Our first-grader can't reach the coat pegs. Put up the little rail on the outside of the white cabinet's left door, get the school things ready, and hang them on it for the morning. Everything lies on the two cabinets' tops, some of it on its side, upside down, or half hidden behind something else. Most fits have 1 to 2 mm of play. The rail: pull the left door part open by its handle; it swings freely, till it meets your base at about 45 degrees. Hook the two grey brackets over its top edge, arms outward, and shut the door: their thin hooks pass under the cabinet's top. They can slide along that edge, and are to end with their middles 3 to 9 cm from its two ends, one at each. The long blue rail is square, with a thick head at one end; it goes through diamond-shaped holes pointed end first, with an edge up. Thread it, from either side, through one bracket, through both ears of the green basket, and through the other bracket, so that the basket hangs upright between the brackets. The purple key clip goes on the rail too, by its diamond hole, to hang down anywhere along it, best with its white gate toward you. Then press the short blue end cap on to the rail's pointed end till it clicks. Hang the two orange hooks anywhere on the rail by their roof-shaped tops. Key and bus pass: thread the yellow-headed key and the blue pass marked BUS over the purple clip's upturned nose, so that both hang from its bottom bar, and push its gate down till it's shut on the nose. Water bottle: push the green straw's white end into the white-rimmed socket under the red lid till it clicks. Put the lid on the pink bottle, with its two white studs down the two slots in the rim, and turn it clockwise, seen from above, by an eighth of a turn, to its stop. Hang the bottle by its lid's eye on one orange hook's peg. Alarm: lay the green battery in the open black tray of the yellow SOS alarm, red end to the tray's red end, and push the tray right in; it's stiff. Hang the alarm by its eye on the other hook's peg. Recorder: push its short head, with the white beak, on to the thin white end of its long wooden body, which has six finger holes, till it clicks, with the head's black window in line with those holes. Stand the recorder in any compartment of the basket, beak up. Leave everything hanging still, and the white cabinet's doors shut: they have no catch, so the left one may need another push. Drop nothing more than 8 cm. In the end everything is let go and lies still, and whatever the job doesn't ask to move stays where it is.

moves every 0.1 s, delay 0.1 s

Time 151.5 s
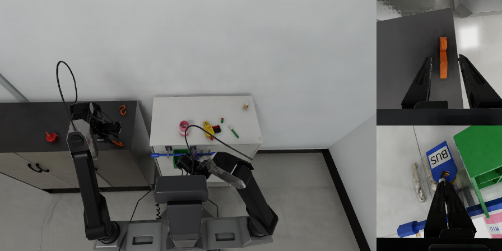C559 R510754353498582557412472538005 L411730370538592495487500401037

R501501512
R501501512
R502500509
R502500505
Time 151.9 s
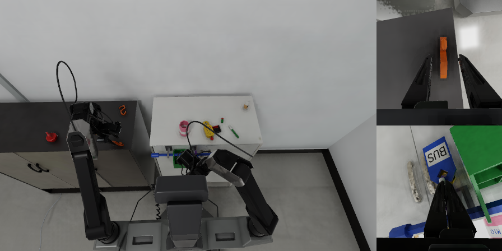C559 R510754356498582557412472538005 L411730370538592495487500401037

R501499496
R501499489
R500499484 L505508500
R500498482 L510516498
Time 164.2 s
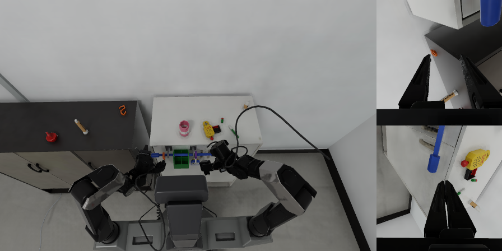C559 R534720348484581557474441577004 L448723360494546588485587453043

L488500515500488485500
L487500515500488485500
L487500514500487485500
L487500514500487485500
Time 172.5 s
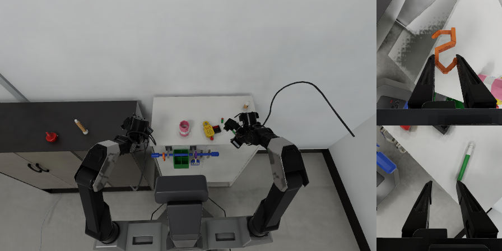C559 R558720374479587544570482569036 L452724381511574566569446549028

R519505518495515511500 L531498476493499488490
R519506518495515511500 L531498477493498489490
R515513519496512508500 L532498478492498489490
R509519520497509506500 L533499478491498489490
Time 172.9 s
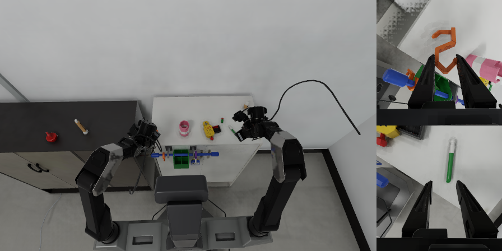C559 R564722381475587543584497555036 L464724373522578558557441558028

R503517512498504504500 L532499479492498490490
R501509505 L532499479492498490490
R500503501 L532500478491498490490
L532500478490498491490
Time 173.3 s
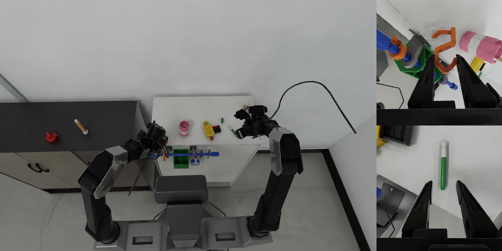C559 R565726384474587542586501552036 L476724365531580551544440567028

L532500478490498492490
L533500479490497492490
L533500479490497492490
L532501478489497493490
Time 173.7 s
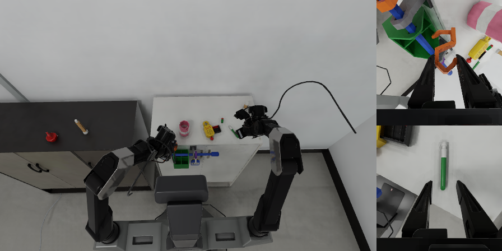C559 R565726384474587542586501552036 L489724357539582541533446577028

L532501479489497493490
L533502479489496494490
L533504480488495494490
L534505481488496494490
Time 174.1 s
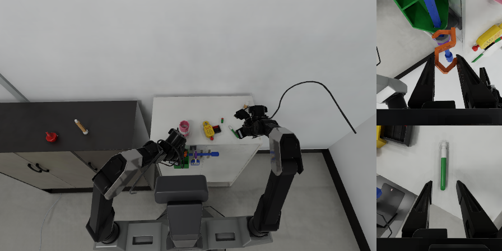C559 R565726384474587542586501552036 L501725350545584531521456587028

L533508484488495495490
L534511485487494496490
L533516490487493497490
L531521495488492498490
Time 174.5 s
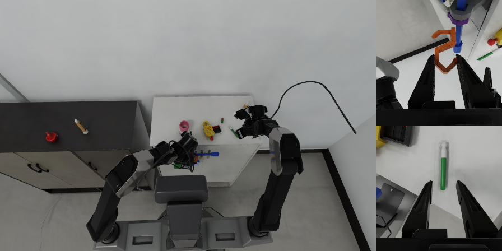C559 R565726384474587542586501552036 L515730345549585519508474596028

L518514498493495499490
L514514501495497500490
L514514504494495499490
L516515505495495499490
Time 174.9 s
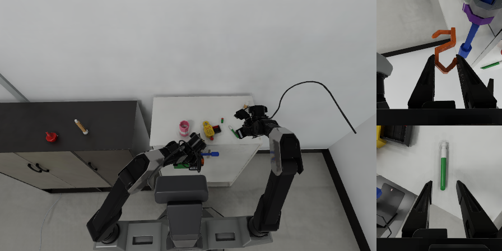C559 R565726384474587542586501552036 L521734346549586516501481598028

L509513502496498500490
L506507504498499500490
L504505507
L503504508499498499490
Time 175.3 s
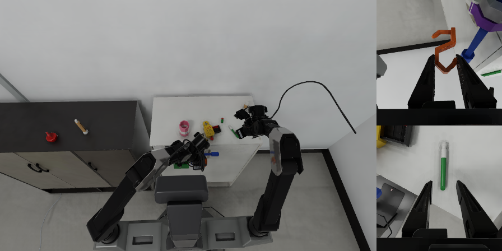C559 R565726384474587542586501552036 L524738348549586514499484599028

L501507507
L501506507
L501505507
L502504506499499500490
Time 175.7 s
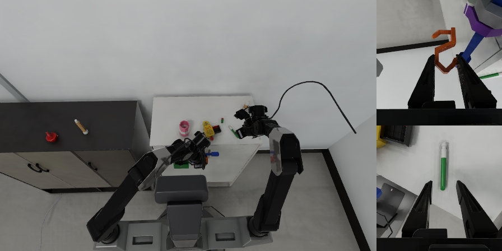C559 R565726384474587542586501552036 L524741350549586514498486599028

L501504506
L501502504
hold
hold
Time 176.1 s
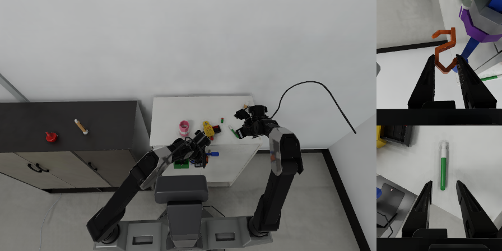C559 R565726384474587542586501552036 L525742351548586514497486599028

hold
L500496503
L500493505
L500493508
L500496510
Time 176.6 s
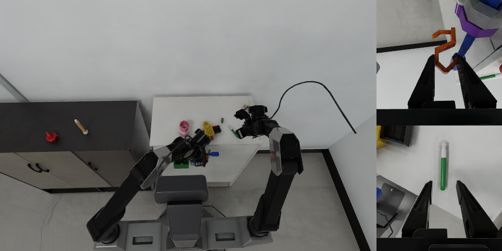C559 R565726384474587542586501552036 L525739353549586513496487599028

L500502510
L500506510
R497511505500501499495 L500506509
R493522510500501499495 L500505509
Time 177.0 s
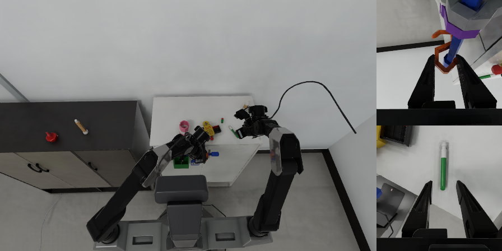C559 R565727386475586545586499551034 L525741357548586513496487599028

R492527509 L500505508
R492526506 L500507507
R494520505 L500510504
R495518505 L500511502
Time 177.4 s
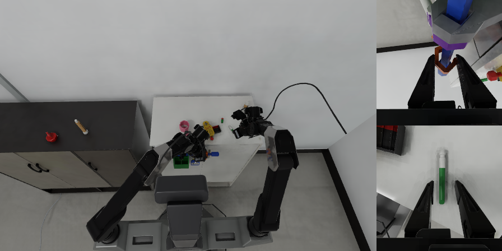C559 R563734389475586544586500551032 L524743359548587513496487599028

R496512503499500499469 L500507500
R497507500499500499469 L499504500
R497503499499499500483 L499502499
R498501499500499500493 L499502499
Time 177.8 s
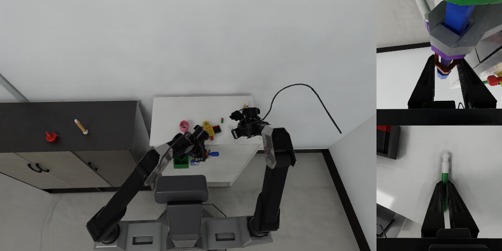C559 R562737390475586544586499550008 L525744359549586514496486599028

R499501499500500500493 L499502500
R499502499499500500493 L499502500
R499492498 L499502500
R499484498 L499502500
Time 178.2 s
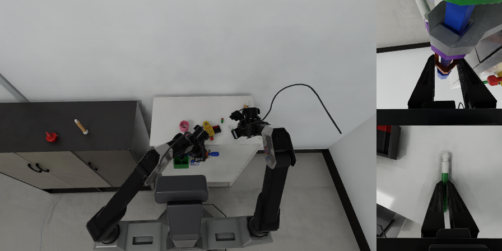C559 R562736389475587542586500551008 L525744359549586514496486599028

R499480500 L499502499
R499483502
R499485501
R500487499
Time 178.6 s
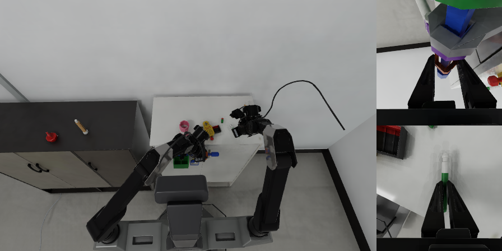C559 R562731389475587542586500551008 L525744359549586514496486599028

R500487500
R500488500
R500489500
R500489500
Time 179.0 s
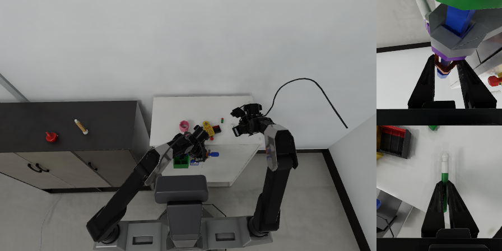C559 R562728389475587542586500551008 L525745359549586513497486599028

R500489500
R500492500
R500495501
R500497501
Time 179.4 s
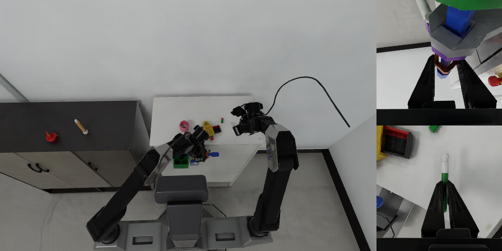C559 R562726389475587543586500551008 L525745359549586513497487599028

R500498501
R500498500
R500498500
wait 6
L500500500500500500522
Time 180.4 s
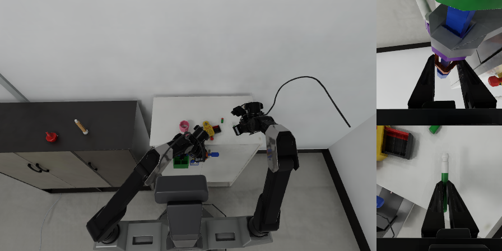C559 R562726389475587543586500551008 L525745359549586513497487599029

L500500501500500500522
L500500500500500500518
L502497502
L502495502
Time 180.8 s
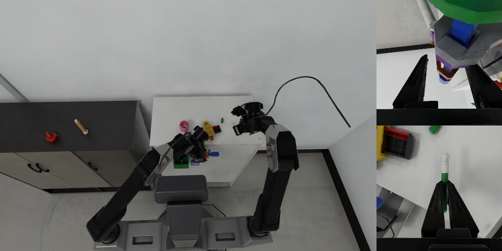C559 R562726389475587543586500551008 L524746358548587512497488599048

L502496502
L501497501
L494486500
L486475498
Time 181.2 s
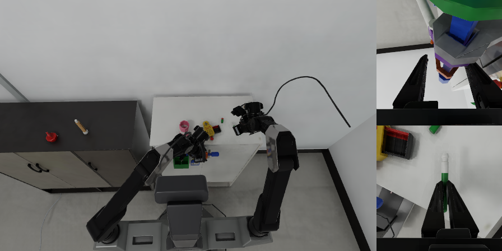C559 R562726389475587543586499551008 L524745358548587513497487599048

L477471499501502500500
L471476500502503502500
L466487501501504505500
L464493501502505507500
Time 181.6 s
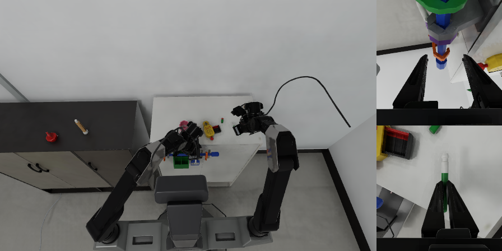C559 R562726389475587543586499551008 L512735358546588513503484599048

L463494502502505506500
L462493502502504506500
L462493502502504506500
L463494502503505505500
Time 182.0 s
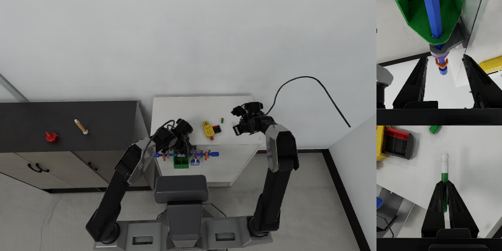C559 R562726389475587543586499551008 L498733359540591513513480597048

L463494502502504505500
L462494502502504505500
L463493503502504505500
L463494502502504505500
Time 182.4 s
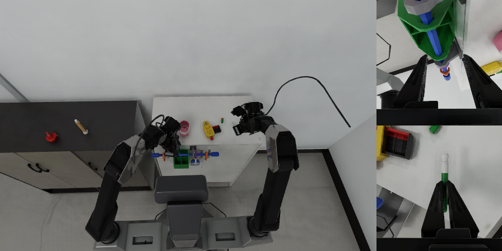C559 R562726389475587543586499551008 L484731360534593514521478595048

L463494502502503505495
L463494501502503504495
L463493502503503504500
L463493502503503504500
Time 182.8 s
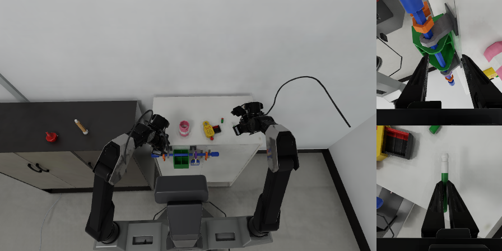C559 R562726389475587543586499551008 L472729361530594516527476593044

L463494502502503504500
L463494502502502504500
L463494502502502505500
L463494502502502504500
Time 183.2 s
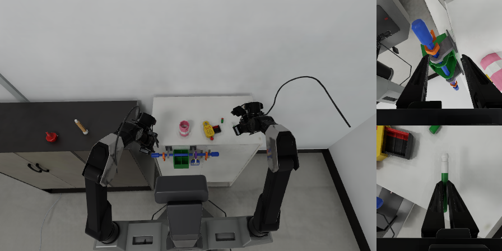C559 R562726389475587543586499551008 L456726362525595519534474590044

L463495502502501504500
L463495501502501504500
L463495501502501504500
L463494502502501504500
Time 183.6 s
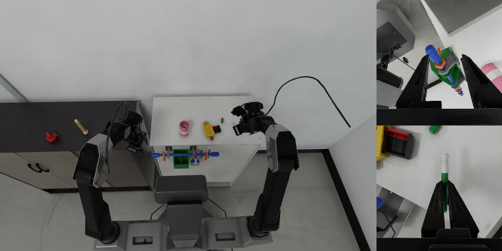C559 R562726389475587543586499551008 L442724363520596521539472588044

L463495502502501504495
L463495502502501504495
L463495502502500505500
L463494503502500505500
